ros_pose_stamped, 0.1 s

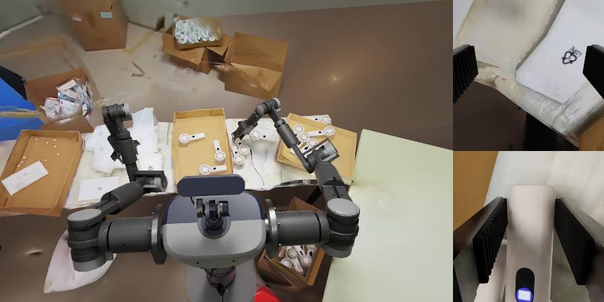R 613 -121 27, 14 29 -95, 38 -90 -22, 35. L 448 421 142, -6 3 -100, 65 -76 -6, 74. Camera -193 -22 1318, 49 -3 -87, -4 -100 0
right_pose: {position: {x: 0.6130, y: -0.1213, z: 0.0271}, orientation: {x: -0.969, y: -0.183, z: -0.096, w: 0.134}}
right_gripper: {position: 0.0352}
left_pose: {position: {x: 0.4481, y: 0.4208, z: 0.1423}, orientation: {x: -0.938, y: -0.346, z: 0.026, w: 0.023}}
left_gripper: {position: 0.0744}

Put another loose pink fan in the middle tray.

right_pose: {position: {x: 0.6126, y: -0.1225, z: 0.0342}, orientation: {x: -0.969, y: -0.183, z: -0.095, w: 0.134}}
right_gripper: {position: 0.0000}
left_pose: {position: {x: 0.4480, y: 0.4207, z: 0.1421}, orientation: {x: -0.937, y: -0.346, z: 0.025, w: 0.023}}
